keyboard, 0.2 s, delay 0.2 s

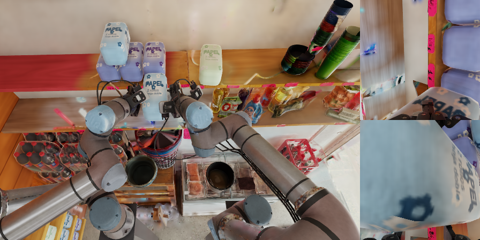R -51 669 586, -35 56 75, 0 -80 60, 53. L -179 658 575, 21 57 79, 0 -81 59, 0. Camera 1096, -1 82 57, 100 1 0

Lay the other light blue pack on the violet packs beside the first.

R> a2 r26 w18 x1 L> a1 r26 w17 x1
